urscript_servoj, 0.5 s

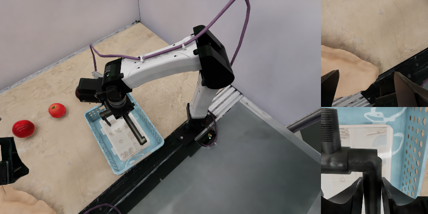R joints 52 89 69 -58 19 56, 209 -91 109, 36 -6 -93, -12 -99 2, 22. L joints -13 67 80 -80 9 21, 200 244 240, 34 -24 -91, -58 -81 -1, 71. Camera -105 -5 689, 36 -32 -88, -66 -75 0
servoj([0.9009, 1.5574, 1.1974, -1.0082, 0.3329, 0.9785]) # right
rq_move(192) # right
servoj([-0.2320, 1.1630, 1.3929, -1.3934, 0.1547, 0.3656]) # left
rq_move(50) # left

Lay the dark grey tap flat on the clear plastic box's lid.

servoj([0.9018, 1.5872, 1.0564, -0.8391, 0.3260, 0.9738]) # right
rq_move(255) # right
